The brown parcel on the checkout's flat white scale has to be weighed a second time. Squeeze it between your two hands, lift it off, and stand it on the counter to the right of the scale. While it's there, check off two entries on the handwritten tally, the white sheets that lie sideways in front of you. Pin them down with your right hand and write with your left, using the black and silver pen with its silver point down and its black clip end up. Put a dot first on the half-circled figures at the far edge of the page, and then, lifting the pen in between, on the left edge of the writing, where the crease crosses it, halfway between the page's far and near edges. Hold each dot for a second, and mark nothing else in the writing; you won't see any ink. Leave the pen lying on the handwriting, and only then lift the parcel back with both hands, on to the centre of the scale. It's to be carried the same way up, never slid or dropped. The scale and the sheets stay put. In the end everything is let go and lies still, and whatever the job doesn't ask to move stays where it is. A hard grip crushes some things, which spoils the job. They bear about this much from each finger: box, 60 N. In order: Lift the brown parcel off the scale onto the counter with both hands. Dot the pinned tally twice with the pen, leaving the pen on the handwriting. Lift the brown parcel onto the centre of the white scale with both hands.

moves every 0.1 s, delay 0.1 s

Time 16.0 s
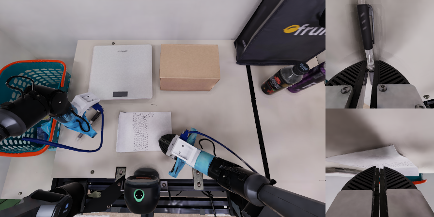C574 R497639261428557540452501412000 L424642272490599489580501440011

R503510496497500497500 L512476514518503497490
R503509496497500497500 L520476512523504496490
R503509496498500497500 L531477510528506493490
R503509496498500497500 L539478511532507489490
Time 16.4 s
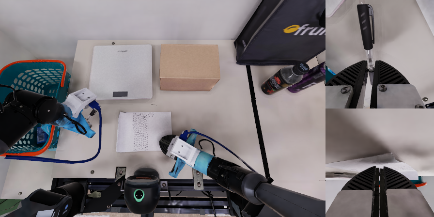C574 R497641260429559539452500412000 L428633275493599509578511439011

R503507497498500497500 L546477513533507485490
R502504498 L550475515533507482490
R502504498 L559475519531506477490
R502504498 L565475522528506474490
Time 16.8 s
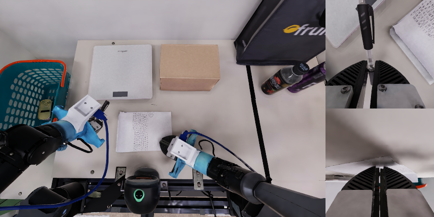C574 R497642260430560538452499412000 L442627278510590542576521438011

R502504498 L572477526523505471490
R502504498 L575477528518504469490
R502504499 L571484526512503471490
R502504499 L565491523507503473490
